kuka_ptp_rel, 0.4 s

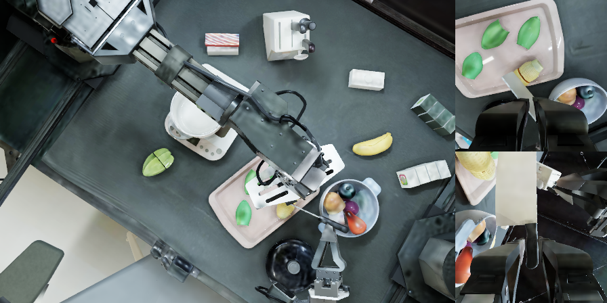R joints 57 18 38 -62 95 40, -82 -192 127, 84 51 -18, -4 39 92, 13. L joints -4 36 -33 -1 76 -153, -54 -95 136, -3 -20 -98, 85 -52 8, 3. Camera -108 8 731, 8 6 -99, 54 -84 -1

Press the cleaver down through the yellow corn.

R: PTP_REL {A1 0.07, A2 0.82, A3 0.07, A4 0.14, A5 -0.37, A6 0.83}
R: GRIP(0.0)
L: PTP_REL {A1 -1.25, A2 2.56, A3 -3.73, A4 0.24, A5 0.31, A6 -3.66}
L: GRIP(0.6)
